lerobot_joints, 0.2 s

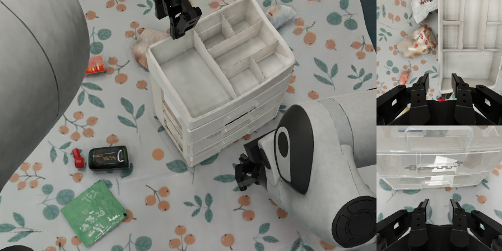R joints -14 4 26 -158 -166 162 119, 373 -158 70, 59 7 -81, 20 -98 6, 33. L joints -11 14 -19 -103 5 116 -4, 548 -49 292, 0 0 -100, -96 -29 0, 36. Camera 118 39 876, 39 -11 -91, -26 -97 0
{"right_j1.pos": -13.9, "right_j2.pos": 3.9, "right_j3.pos": 26.3, "right_j4.pos": -157.9, "right_j5.pos": -165.7, "right_j6.pos": 161.8, "right_j7.pos": 119.2, "right_grip.pos": 39, "left_j1.pos": -10.6, "left_j2.pos": 14.3, "left_j3.pos": -19.5, "left_j4.pos": -102.5, "left_j5.pos": 5.5, "left_j6.pos": 116.0, "left_j7.pos": -3.9, "left_grip.pos": 43}

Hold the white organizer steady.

{"right_j1.pos": -49.0, "right_j2.pos": 10.3, "right_j3.pos": 56.4, "right_j4.pos": -158.1, "right_j5.pos": -165.7, "right_j6.pos": 159.7, "right_j7.pos": 109.7, "right_grip.pos": 40, "left_j1.pos": -10.6, "left_j2.pos": 14.3, "left_j3.pos": -19.5, "left_j4.pos": -102.5, "left_j5.pos": 5.5, "left_j6.pos": 116.0, "left_j7.pos": -3.9, "left_grip.pos": 43}
